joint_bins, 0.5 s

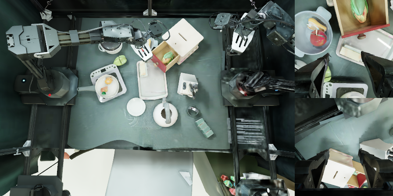R joints -43 -35 29 1 94 -19, 117 -339 251, 0 1 -100, -92 39 0, 60. L joints 17 15 3 3 56 -18, 139 22 134, 11 -25 -96, -85 -53 4, 61. Camera -230 1 946, 18 1 -98, 1 -100 -1

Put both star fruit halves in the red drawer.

128 128 128 128 128 128 243 130 99 184 140 99 141 250
